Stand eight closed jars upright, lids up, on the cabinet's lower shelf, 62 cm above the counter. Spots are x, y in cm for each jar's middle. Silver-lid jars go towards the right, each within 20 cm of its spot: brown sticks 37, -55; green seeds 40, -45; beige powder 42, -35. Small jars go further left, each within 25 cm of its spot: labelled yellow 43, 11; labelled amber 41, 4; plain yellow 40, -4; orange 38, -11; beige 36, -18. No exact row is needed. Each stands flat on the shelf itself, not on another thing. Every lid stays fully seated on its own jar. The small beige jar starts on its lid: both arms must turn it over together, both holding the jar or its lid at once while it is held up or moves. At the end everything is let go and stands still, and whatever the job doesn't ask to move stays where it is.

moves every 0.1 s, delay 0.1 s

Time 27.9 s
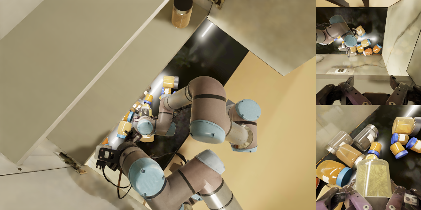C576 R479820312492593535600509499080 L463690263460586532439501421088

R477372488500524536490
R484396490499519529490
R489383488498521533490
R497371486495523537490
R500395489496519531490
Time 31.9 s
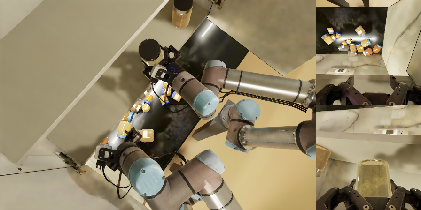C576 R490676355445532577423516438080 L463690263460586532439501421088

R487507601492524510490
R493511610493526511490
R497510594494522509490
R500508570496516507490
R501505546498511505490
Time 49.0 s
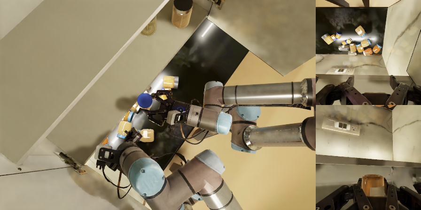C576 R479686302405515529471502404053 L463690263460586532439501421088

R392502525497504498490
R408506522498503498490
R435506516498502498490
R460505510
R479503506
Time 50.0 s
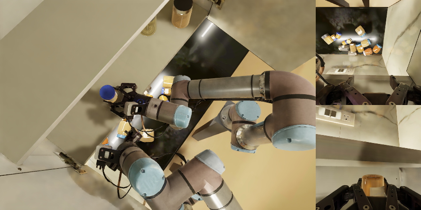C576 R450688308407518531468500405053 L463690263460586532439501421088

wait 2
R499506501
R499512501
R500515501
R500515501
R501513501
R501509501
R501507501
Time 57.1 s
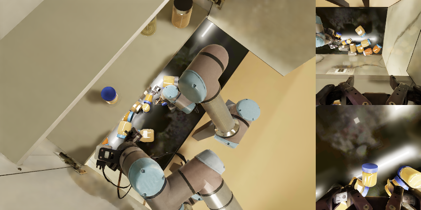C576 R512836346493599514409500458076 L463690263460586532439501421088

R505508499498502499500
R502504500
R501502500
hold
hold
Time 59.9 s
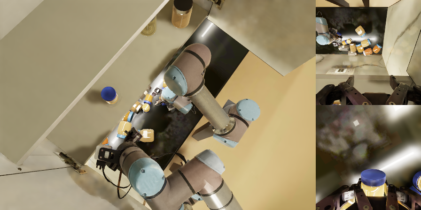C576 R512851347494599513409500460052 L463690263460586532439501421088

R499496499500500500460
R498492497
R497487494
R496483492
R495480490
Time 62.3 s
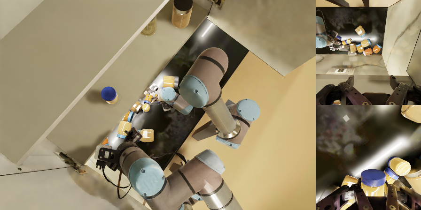C576 R501825345483596522404488475052 L463690263460586532439501421088

R463385493506528530490
R467375488504530534490
R476402488502523527490
R480396484500523530490
R486390479498524533490
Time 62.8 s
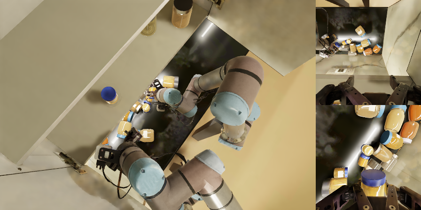C576 R491792343463586534408460501052 L463690263460586532439501421088

R491378473496526537490
R495402477496520531490
R501396473493521534490
R507393469491520536490
R515383464488521541490
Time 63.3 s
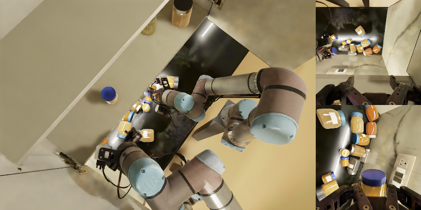C576 R489757335442570542433430525052 L463690263460586532439501421088

R523377459485521544490
R521405468487516535490
R527408467485514535490
R532412466484512535490
R538410464482512538490
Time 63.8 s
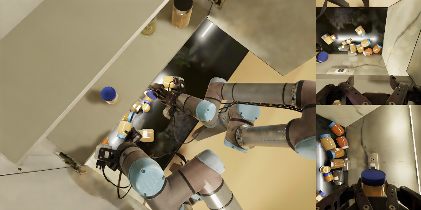C576 R494728326427552545467416543052 L463690263460586532439501421088

R543411463480511539490
R546417465479509538490
R546425468480507535490
R544436472481505531490
R539448476484503526490
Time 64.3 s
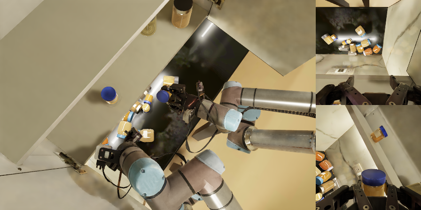C576 R507703315416530545505422562052 L463690263460586532439501421088

R532460481487502521490
R524472486490501515490
R515483491494501510490
R509491495496501506490
R505496498498500503490
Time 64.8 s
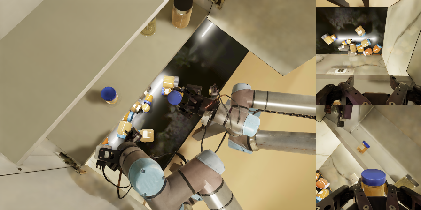C576 R515692311412520543519432570052 L463690263460586532439501421088

R502498499
hold
hold
hold
R496499502499501500490
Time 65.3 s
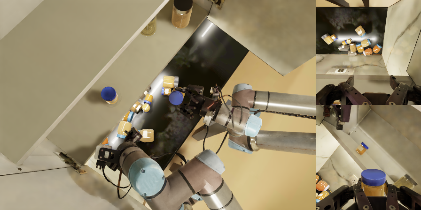C576 R516692310412519543520432571052 L463690263460586532439501421088

R487493508494503503490
R472485517488507506490
R455476527481511511490
R437471538475515515490
R421471548470517519490
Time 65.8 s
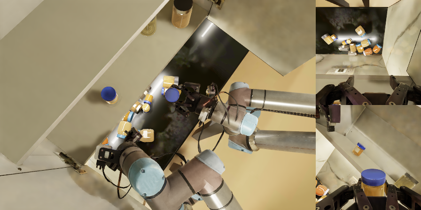C576 R508688315413519546528442576052 L463690263460586532439501421088

R409476554467519521490
R403484559466520523490
R403493559467520524490
R409501556470518523490
R421507549475516521490
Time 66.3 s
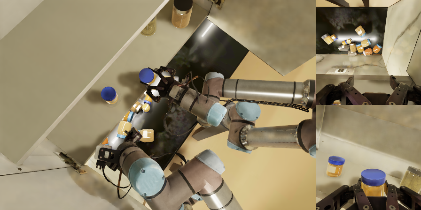C576 R481683331420518557553479582052 L463690263460586532439501421088

R440509537481512516490
R461507525488508511490
R477505515493505506490
R488502508496503503490
R494501504
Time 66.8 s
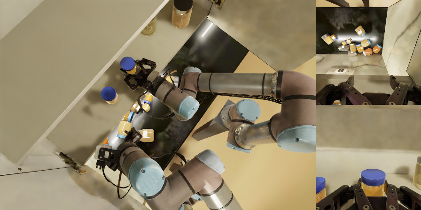C576 R467685339423518561562499578052 L463690263460586532439501421088

R497500502
hold
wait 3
R500506500
R500512500
R500512500
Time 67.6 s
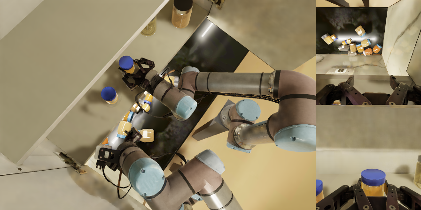C576 R466685340424518562563500578052 L463690263460586532439501421088

R500513500
R501510500
R501508500
R501506500
R501505500500499500515
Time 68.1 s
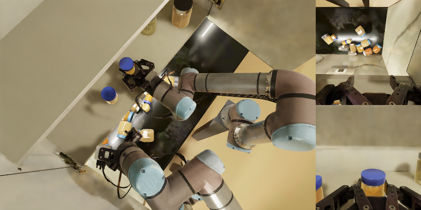C576 R466688340424518562563500578052 L463690263460586532439501421088

R501504500500499500515
R500503500500499500515
R500502500500500500515
R504497497500500500523
R507494494500500500511
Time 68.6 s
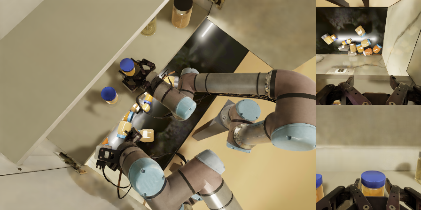C576 R466688340423518562563500578067 L463690263460586532439501421088

R511489491500500500508
R514486489500500500508
R515485489500500500505
R516485488
R516485488
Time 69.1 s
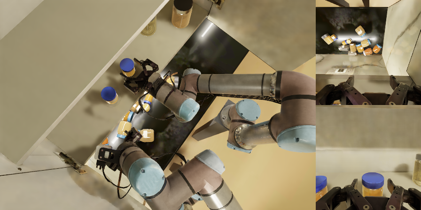C576 R469685337423517562563500578076 L463690263460586532439501421088

R516485488
R513488490
R509492493
R506495496
R504498498
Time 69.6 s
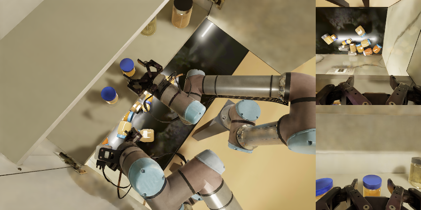C576 R473681334423517562563500578076 L463690263460586532439501421088

R502499499
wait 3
R510506493
R534520476499498498500
R564540457499496496500
R591559443498494494500
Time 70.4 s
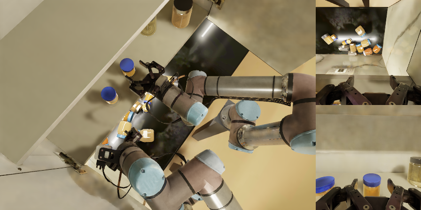C576 R477683331423518561562500578076 L463690263460586532439501421088

R579552452498495494500
R584557454498495494500
R570549465499496495500
R551537476499497496500
R534525485500498498500
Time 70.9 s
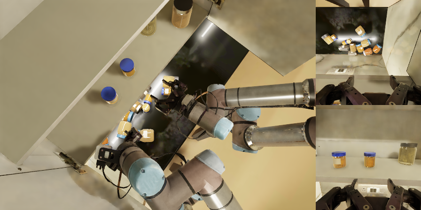C576 R501699317421524557558498581076 L463690263460586532439501421088

R519514492
R509507496
R504503498
R502502499
hold
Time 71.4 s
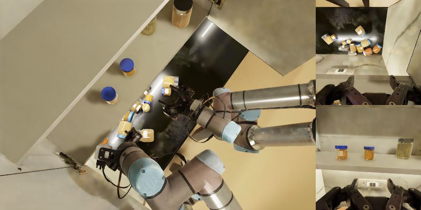C576 R506702315421524556557497582076 L463690263460586532439501421088

hold
R498505502499500499500
R491516508497502497500
R480535517493504494500
R468559529488508490500
R459584543482511487500
R456610556477515484500
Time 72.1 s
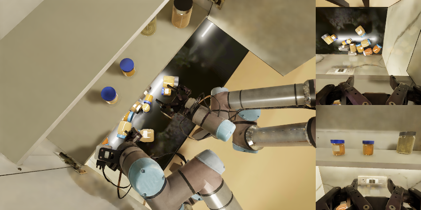C576 R501712320425533557560499580076 L463690263460586532439501421088

R466592548481513487500
R470610557477517485500
R479628564473521484500
R486606552477518487500
R495627560473522486500
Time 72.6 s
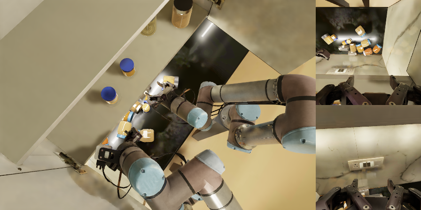C576 R490748338444560558575507566076 L463690263460586532439501421088

R500595544479517490500
R509617550474522488500
R522636553470527487500
R521613543475523489500
R533628543472528489500
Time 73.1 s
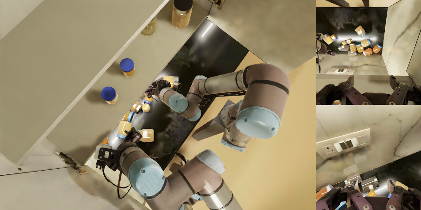C576 R493783353465580549589511544076 L463690263460586532439501421088

R527594529479521492500
R537606528476525491500
R546613524474528490500
R554619519472531490500
R544594513478525492500
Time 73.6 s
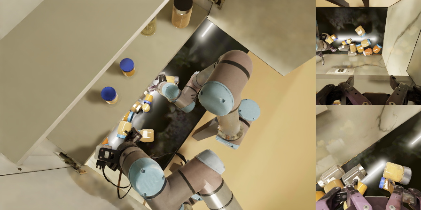C576 R503812361484592536598510519076 L463690263460586532439501421088

R544585507480524493500
R538570502483521494500
R531555500487517495500
R522538500490512496500
R513523500494507498500
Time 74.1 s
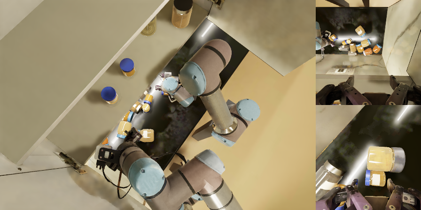C576 R515835363497598520600504495076 L463690263460586532439501421088

R507512500497504499500
R503506500
R502503500
hold
hold
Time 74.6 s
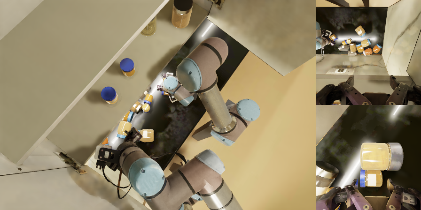C576 R517838363498598518600503492076 L463690263460586532439501421088

hold
R499507501499500500506
R498512501499500500506
R497517502500499500506
R497520504500499500506
R497522504
R498523505
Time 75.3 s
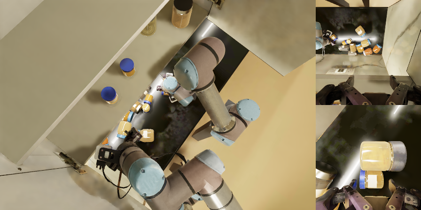C576 R516842363498598517600503492082 L463690263460586532439501421088

R498524505
R499524505
R499523504
R499520504
R499517503
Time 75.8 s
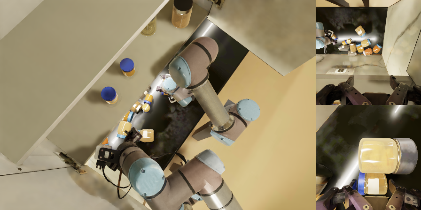C576 R516849364498598518600503492082 L463690263460586532439501421088

R499511502
R499506502
R499502501500500500460
R499499501500500500460
R499498501500500500460
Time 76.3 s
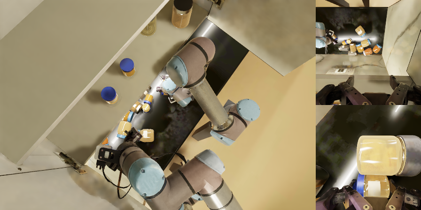C576 R516852365498598518600503492082 L463690263460586532439501421088

R500498500
R499497501500500500460
R499497501500500500460
R499496501500500500460
R500496500500500500460
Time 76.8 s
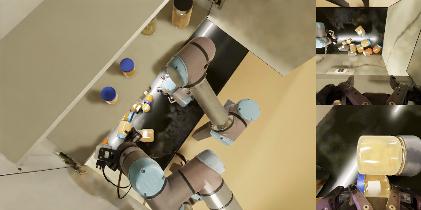C576 R516851365498598517600503492067 L463690263460586532439501421088

R500496498
R501496495
R502497489
R502498484
R503498480
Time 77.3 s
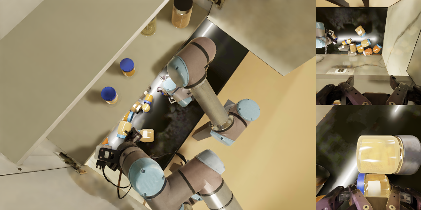C576 R516850363499599517600503492067 L463690263460586532439501421088

R503498478
R503498480
R502500483
R502502487
R501503491
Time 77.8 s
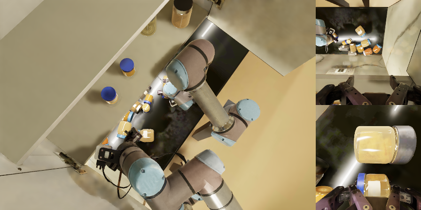C576 R517850357498598517600503492067 L463690263460586532439501421088

R501503494
R500503497
R500502498
R500501499500500500520
R500500500500500500520
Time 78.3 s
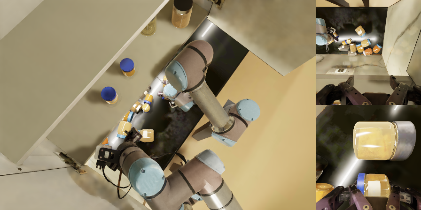C576 R517851356498598517600503492067 L463690263460586532439501421088

R500500500500500500520
R500500500500500500520
R500494499500500500520
R500488498500500500507
R500482497
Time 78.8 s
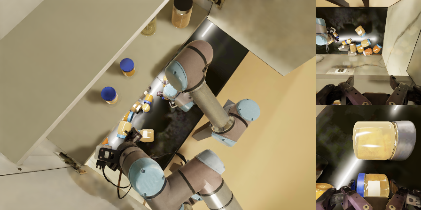C576 R518851356498598517600503492087 L463690263460586532439501421088

R500478496
R500476495
R500476495
R500475495
R500480496
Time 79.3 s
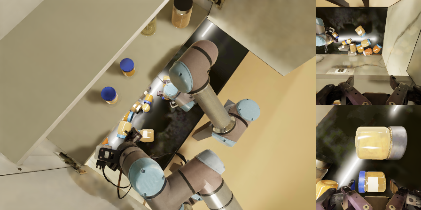C576 R518844355498598517600503492087 L463690263460586532439501421088

R500485497501478496500
R500491498501456492500
R500495499501435489500
R500497500501421486500
R500498500502413485500
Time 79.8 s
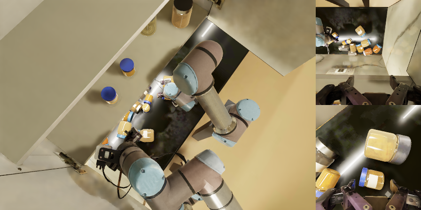C576 R518841354499598517596496529087 L463690263460586532439501421088

R499499500502410484500
R499499501502407484500
R499499500502405483500
R499497499499425482480
R498496499497446481480
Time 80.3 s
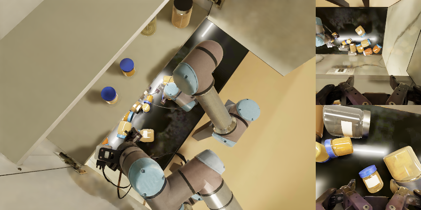C576 R518841354499598518540484591087 L463690263460586532439501421088

R497493499497466480480
R496491499497483479490
R497492499498492484487
R498494499499497489500
R498496500500499494500
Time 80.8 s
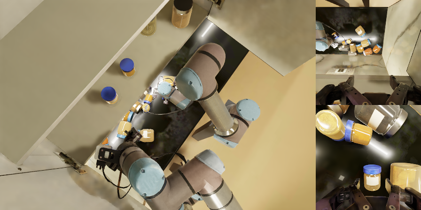C576 R517839353513598516509483598067 L463690263460586532439501421088

R498497500
R498498501
R499498501
R499499501
hold
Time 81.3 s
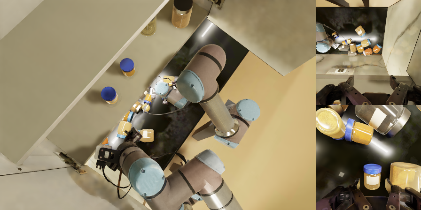C576 R517839354516597516508482598067 L463690263460586532439501421088

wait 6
R500505501
R501511502
R502517503
R504522503
R504523504
R505523504
R505522503
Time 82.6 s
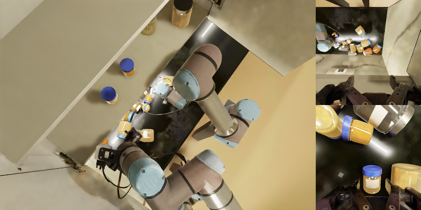C576 R517844355515597516508482598067 L463690263460586532439501421088

R504521503
R504518502
R504517502
R504515502
R503511501
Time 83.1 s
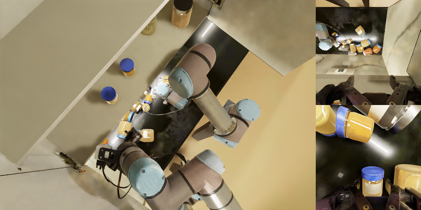C576 R518849355515597516508482598067 L463690263460586532439501421088

R502507501
R502503500499500500460
R501500500499500500460
R501499500499500500460
R501499499
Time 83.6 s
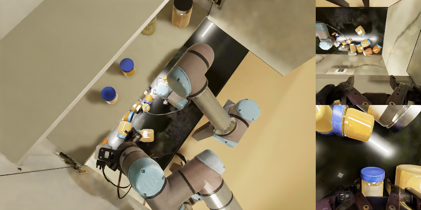C576 R518850356515598516508482598059 L463690263460586532439501421088

R501498499500500500460
R501498499500500500460
R502498499500500500460
R502498499500500500460
R502492499
